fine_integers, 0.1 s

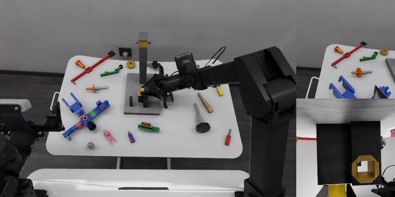R 369 3 86, -5 91 -42, -100 -4 2, 17. L 246 292 199, 97 -4 -22, -2 -100 8, 88. Camera 0 -1 700, 48 -2 -88, 1 -100 3
36913,323,8638,-15565,15047,10134,1658,24634,29153,19950,23973,533,19112,8780

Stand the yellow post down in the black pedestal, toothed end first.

36967,116,8480,-15569,15203,10165,3874,25579,28779,19636,24879,-1281,18627,8720
